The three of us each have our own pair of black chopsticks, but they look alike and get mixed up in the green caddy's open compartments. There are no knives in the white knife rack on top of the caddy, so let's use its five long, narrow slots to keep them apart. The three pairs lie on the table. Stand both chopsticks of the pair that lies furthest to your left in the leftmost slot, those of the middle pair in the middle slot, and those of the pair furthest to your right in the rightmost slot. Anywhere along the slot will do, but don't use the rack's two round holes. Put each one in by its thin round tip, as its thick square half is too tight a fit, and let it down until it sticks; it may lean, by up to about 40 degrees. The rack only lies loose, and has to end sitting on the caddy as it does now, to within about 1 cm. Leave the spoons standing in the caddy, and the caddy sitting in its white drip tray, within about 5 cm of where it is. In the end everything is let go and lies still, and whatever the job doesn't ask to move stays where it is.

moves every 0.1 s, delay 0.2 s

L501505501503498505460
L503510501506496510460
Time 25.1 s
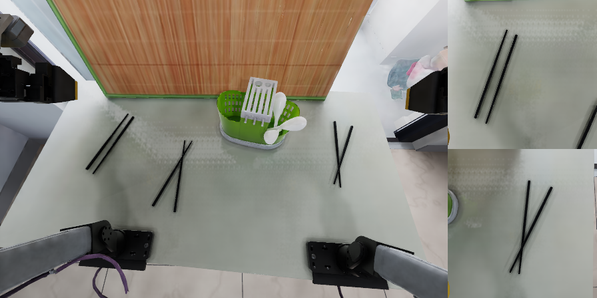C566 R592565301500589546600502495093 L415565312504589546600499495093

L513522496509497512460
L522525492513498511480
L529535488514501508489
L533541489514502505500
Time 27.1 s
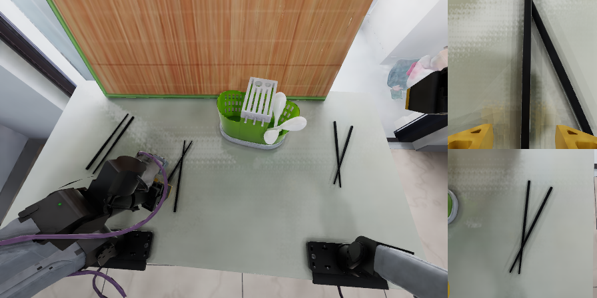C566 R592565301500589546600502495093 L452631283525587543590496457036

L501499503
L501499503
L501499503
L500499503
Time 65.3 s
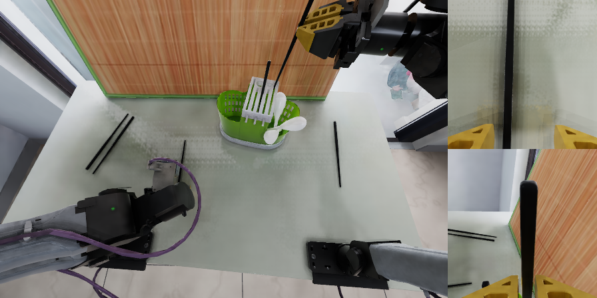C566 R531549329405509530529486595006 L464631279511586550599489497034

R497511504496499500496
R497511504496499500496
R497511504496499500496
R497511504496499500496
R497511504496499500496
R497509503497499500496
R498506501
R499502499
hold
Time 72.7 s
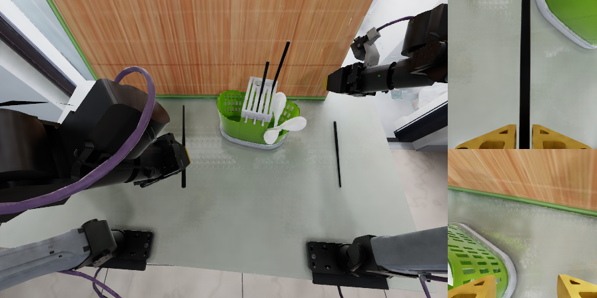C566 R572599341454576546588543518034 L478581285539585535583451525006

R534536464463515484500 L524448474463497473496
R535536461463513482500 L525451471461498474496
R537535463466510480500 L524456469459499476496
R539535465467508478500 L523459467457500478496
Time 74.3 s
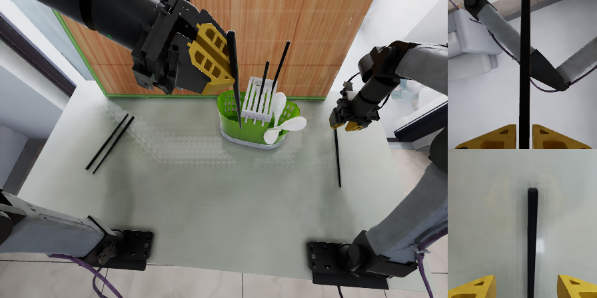C566 R593630326498600491598501482034 L506539296588543479534474590006

R502504497 L524508538505497497496
R502502498 L522514526501500499496
R502502498 L516508509498504497496
R502502498 L512502497496507496496
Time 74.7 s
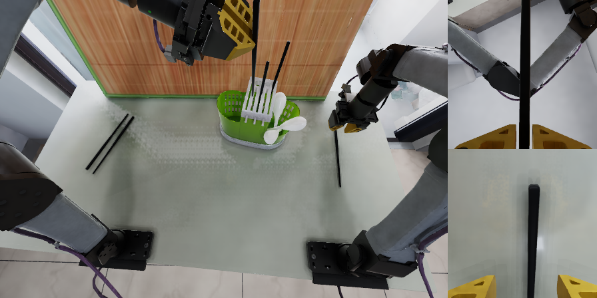C566 R593631326497599489598501483034 L512543310589544488529468590006

R502501498 L507496493497507495496
R502501498 L507495493497507495496
R502501498 L507494492497507495496
R502501498 L506493492497507495496
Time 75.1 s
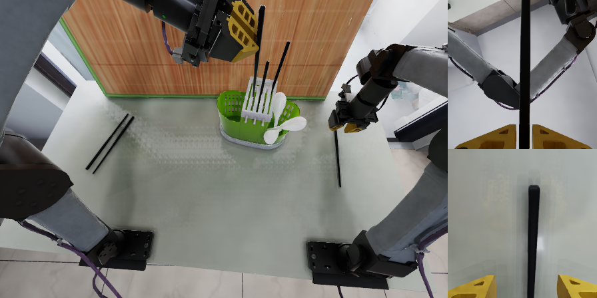C566 R593631326497599489598501483034 L513545312588545487529469591006

R502501498 L505493491497507495496
R502501498 L505493490497507495496
R501501498 L505494490497506495496
L505495490497506495496
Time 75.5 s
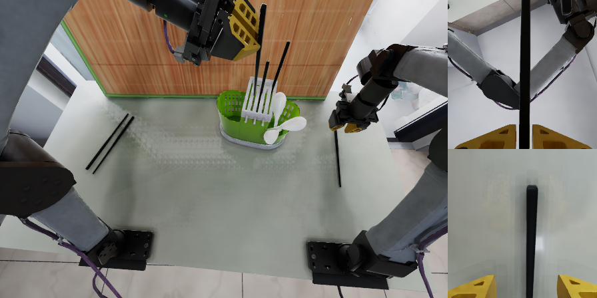C566 R594631326497599489598501483034 L514545312588545487529469590006

L505495490497506495496
L505494490497506495496
L505492490497506495496
L504491490498506495496
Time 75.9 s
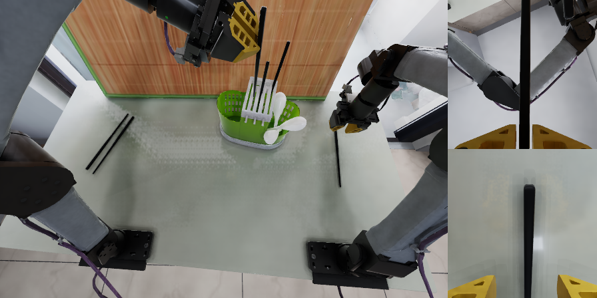C566 R594632326497599489598501483034 L514546312588545487529470591006

L504491490498506495496
L504491490498506494496
L505491490498506494496
L505491490498506495496
L505491490498506495496
L504491490498506494496
L504491490498506494496
L505491490498506495496
L504491490498506494496
L504491490498506494496
L504491490498506494496
L505490490498506494496
L505490490498506494496
L504491491498506495496
L504492491498505495496
L504492492499505495496
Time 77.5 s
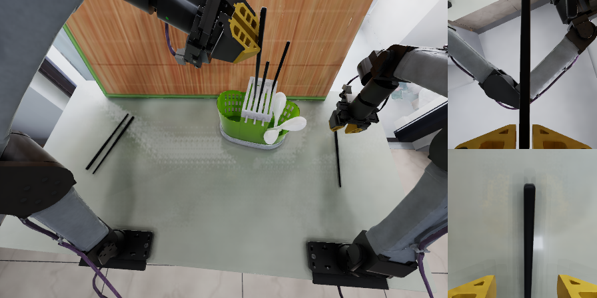C566 R594632325497599489598501483034 L514546312588544485530470591006

L504492492499505496496
L506499493499504499496
L508506493499503501496
L509510493498503502496
L509513495497503503496
L508515499496502503496
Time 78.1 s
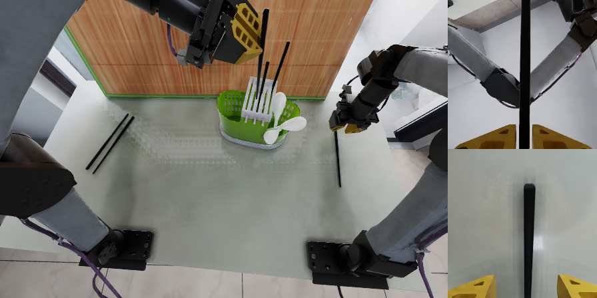C566 R594632325497599489598501483034 L515546310588545484531470590006

L507517502495502503496
L507519503494502503496
L506517502495502502496
L506517502495502503496
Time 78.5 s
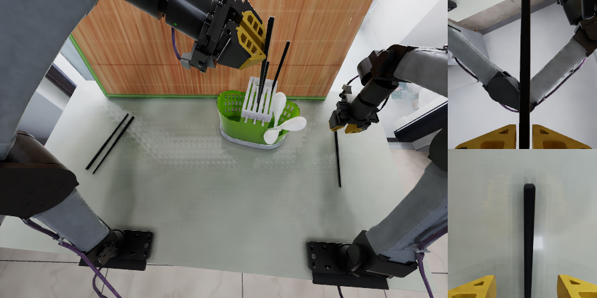C566 R594632325497599489598501483034 L516548311587546483532472590006

L507520503494502503496
L507522503493502504496
L508524504493502504496
L508524503493502504496
L508524503493502504496
L507524503493502504496
L507524503493501504496
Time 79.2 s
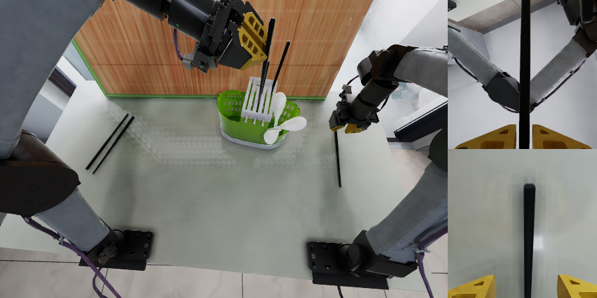C566 R594632325497599489598501483034 L517548311587545483533471590006

L507524503493501504496
L507523503493501504496
L506515502495501503496
L505508500496502501496
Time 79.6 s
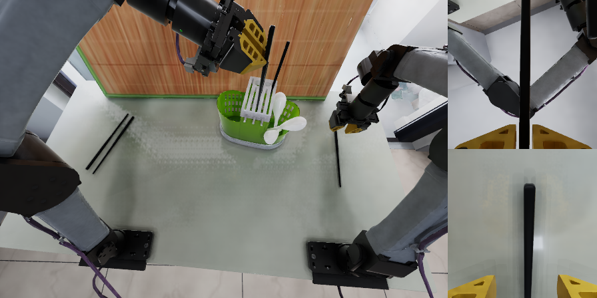C566 R594632325497599489598501483034 L517552311586547481533475591006

L504506499497502501496
L504506499497502501496
L503504498497502500496
L503503497497502500496
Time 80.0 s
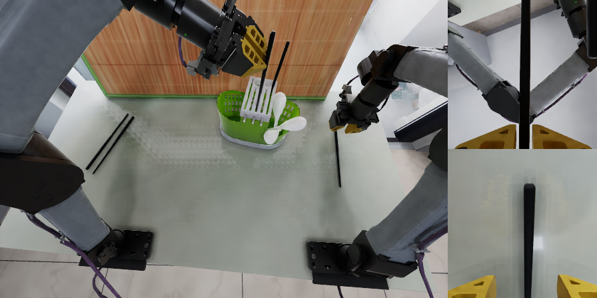C566 R594632325497599489598501483034 L518554312586548481533476591006

L503502497497502500496
L503502497497502500496
L503502497497502500496
L503502497498502500496
L503502497498502500496
L503502497
L502502497
L502501498
L502502498
L502501498
L502501497
L502501497
L502501498
L503503498497501500496
L504505499497501501496
L504507500497501501496
L505509501496502501496
L505510502496501501496
L505510502496501501496
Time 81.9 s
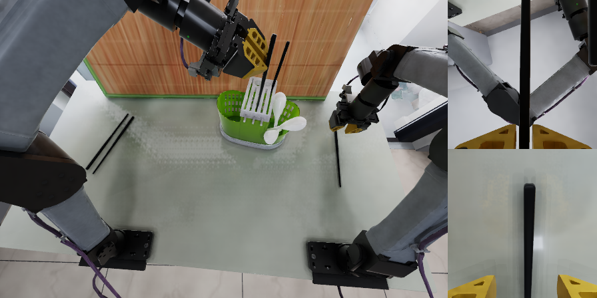C566 R594632325497599489598501483034 L518555312585548480534477591006

L504508501496501501496
L504509501496501501496
L505510502496501501496
L505510502496501501496
